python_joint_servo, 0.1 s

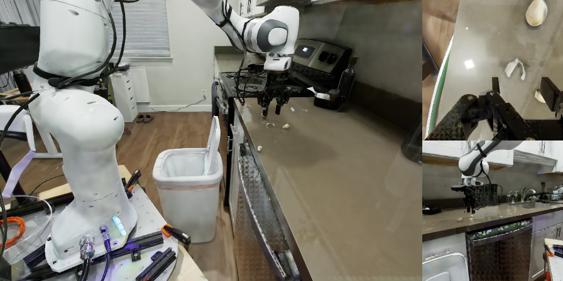R joints 15 19 -22 -104 8 122 101, 628 -54 56, -1 0 -100, 94 -35 -1, 52. Camera -27 -492 350, 55 68 -49, 78 -63 0
arm.servo_j([0.259, 0.336, -0.379, -1.822, 0.136, 2.127, 1.768])
arm.gripper.move(0.052)

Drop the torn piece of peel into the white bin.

arm.servo_j([0.258, 0.347, -0.378, -1.828, 0.141, 2.144, 1.767])
arm.gripper.move(0.053)
